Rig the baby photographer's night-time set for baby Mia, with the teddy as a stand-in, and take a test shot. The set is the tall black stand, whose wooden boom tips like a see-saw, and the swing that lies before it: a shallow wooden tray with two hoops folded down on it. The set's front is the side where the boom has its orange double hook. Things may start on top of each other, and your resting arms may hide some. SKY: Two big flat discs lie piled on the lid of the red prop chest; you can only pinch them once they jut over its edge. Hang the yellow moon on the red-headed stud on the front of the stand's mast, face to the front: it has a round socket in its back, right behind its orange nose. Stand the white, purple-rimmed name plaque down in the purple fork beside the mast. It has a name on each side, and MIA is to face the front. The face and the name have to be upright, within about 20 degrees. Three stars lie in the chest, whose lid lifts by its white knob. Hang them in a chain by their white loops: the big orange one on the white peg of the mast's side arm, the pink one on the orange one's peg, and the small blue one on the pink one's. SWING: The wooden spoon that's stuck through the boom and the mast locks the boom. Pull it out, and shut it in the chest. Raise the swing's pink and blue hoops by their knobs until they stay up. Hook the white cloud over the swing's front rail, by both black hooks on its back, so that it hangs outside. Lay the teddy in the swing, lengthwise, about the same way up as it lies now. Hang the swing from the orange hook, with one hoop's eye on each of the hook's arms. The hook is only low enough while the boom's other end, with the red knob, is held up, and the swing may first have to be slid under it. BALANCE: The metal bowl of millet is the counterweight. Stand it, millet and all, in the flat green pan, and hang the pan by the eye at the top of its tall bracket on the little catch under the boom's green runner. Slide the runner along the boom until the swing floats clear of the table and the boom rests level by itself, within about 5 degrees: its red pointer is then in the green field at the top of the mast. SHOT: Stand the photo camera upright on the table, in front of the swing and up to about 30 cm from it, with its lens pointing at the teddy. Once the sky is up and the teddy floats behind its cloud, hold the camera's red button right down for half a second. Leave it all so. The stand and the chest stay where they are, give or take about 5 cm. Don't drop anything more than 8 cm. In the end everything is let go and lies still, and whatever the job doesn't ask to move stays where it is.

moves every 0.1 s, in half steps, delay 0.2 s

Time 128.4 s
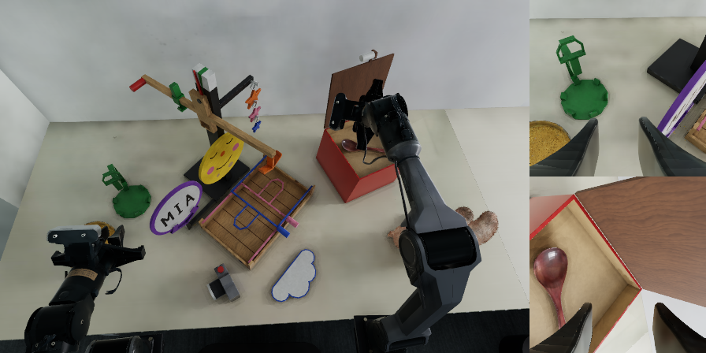C561 R565653380512580559516440578039 L423660302494553585600503505024

R492366560547474461500
R491398578542476465500
R488430589536478468500
R490468563521486479500
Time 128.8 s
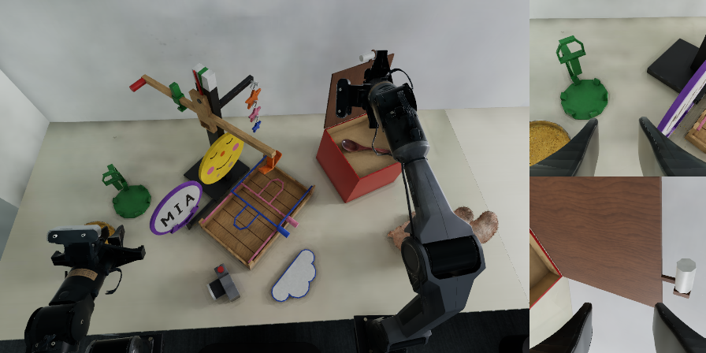C561 R565632387515560578492422562039 L423660302494553585600503505024

R494486534511494489500
R499488510504500496500
R502484502
R502484500
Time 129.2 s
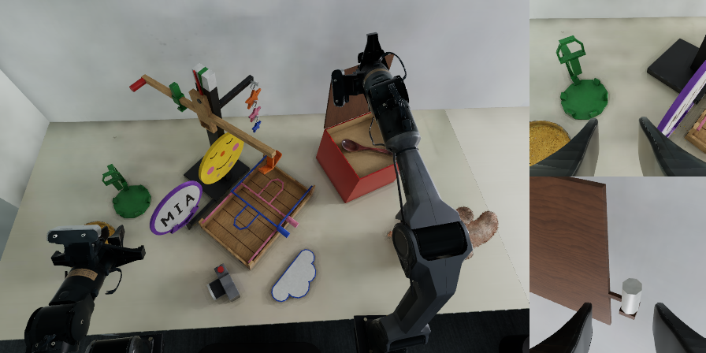C561 R562629396514550585479417552039 L423660302494553585600503505024

R502488500
R502490500
R500494500
hold
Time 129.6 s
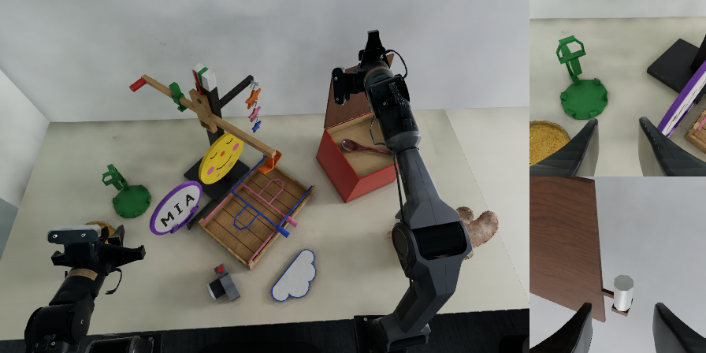C561 R562627396514549586479416551039 L423660302494553585600503505024

hold
R498504500
hold
hold
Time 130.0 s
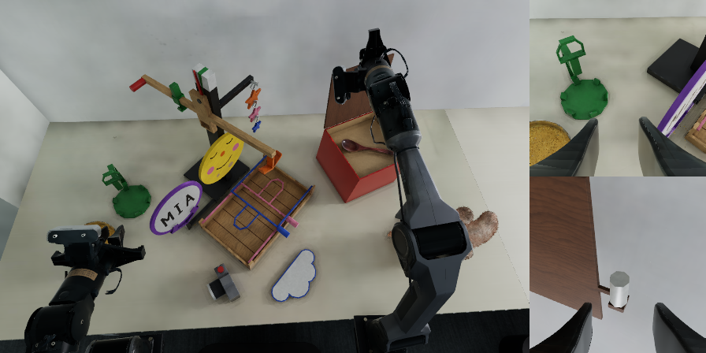C561 R563627396514549586479416551039 L423660302494553585600503505024

hold
R503508516
R506516530
R505520538
R506514526
R509510523
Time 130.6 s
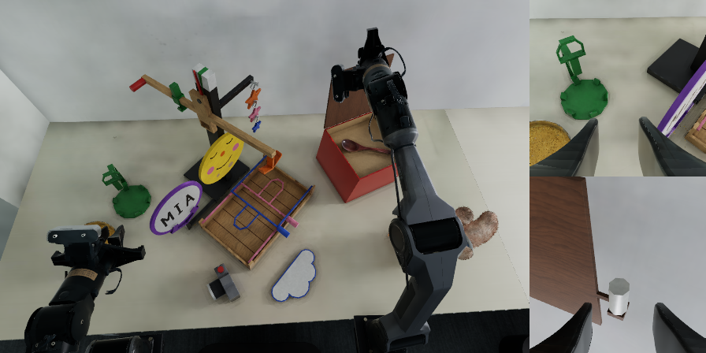C561 R563628399514549586479416551039 L423660302494553585600503505024

R509506519
R509504519
R509506517
R507508516
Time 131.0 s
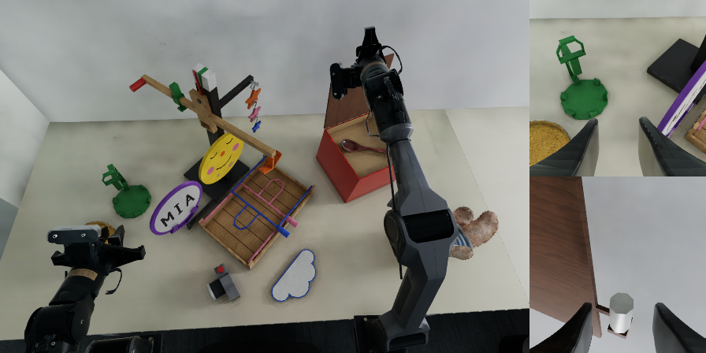C561 R563630404514549586479417551039 L423660302494553585600503505024

R509508515
R509506515
R507504511
R506502506
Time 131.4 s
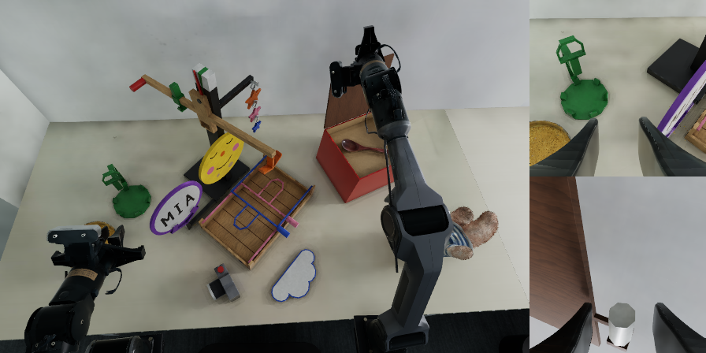C561 R563632406514549586479416551039 L423660302494553585600503505024

R506502502
R506502500
R506502500
R506502500
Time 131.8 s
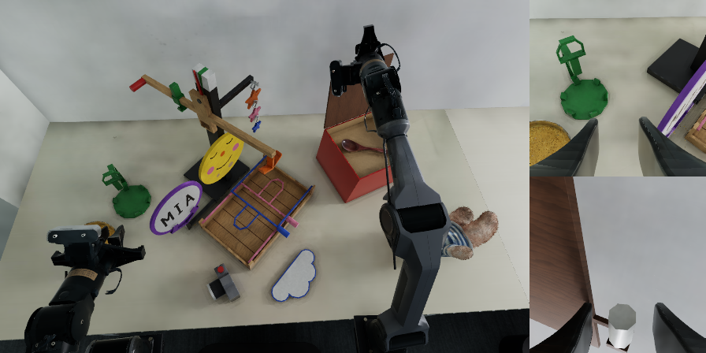C561 R564632407514549586479416551039 L423660302494553585600503505024

R504502500
hold
hold
hold
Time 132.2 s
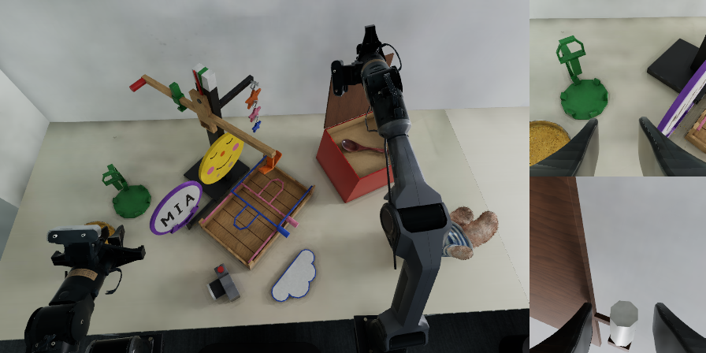C561 R564632407514549586479417551039 L423660302494553585600503505024

R500500500502498498460
R500500500502498500460
R500498500502500500477
R500498498500500500485
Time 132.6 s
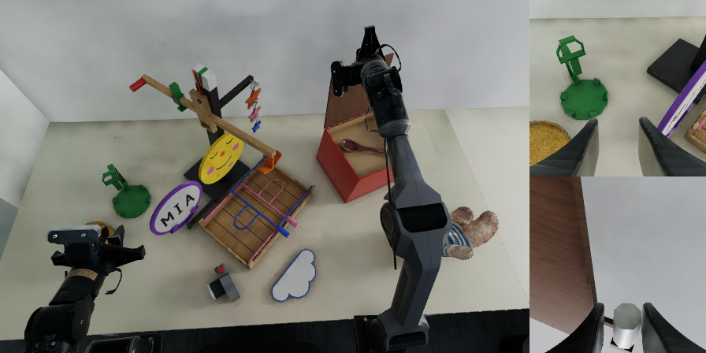C561 R564633408514549586479416551020 L423660302494553585600503505024

R500498498500500500485
R502498498500500500485
R514498471
R526498444
R521498453
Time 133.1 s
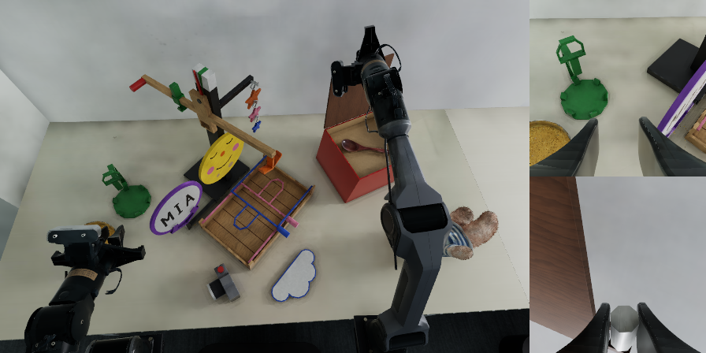C561 R565632407514548586479416550016 L423660302494553585600503505024

R523502449504500502490
R526508440506500502490
R526508440506500502490
R528516438
